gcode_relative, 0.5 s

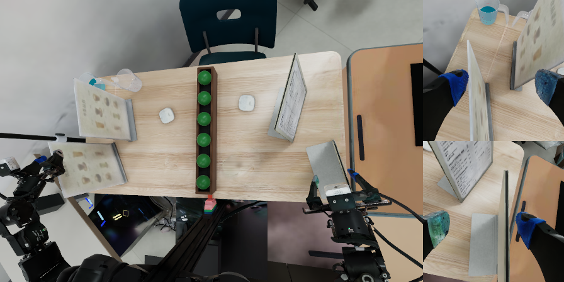R 241 -387 305, 77 2 -63, 27 -92 29, 67. L 287 457 334, 77 19 -61, 28 -96 6, 67. Camera 298 -203 850, 5 22 -97, 0 -97 -22

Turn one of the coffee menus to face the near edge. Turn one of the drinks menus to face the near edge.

T1 G91 G1 X1.0 Y-12.6 Z3.7 A-0.5 B0.5 C-0.9 S66.8
T2 G91 G1 X2.1 Y23.5 Z-0.7 A-0.2 B1.9 C3.3 S66.1
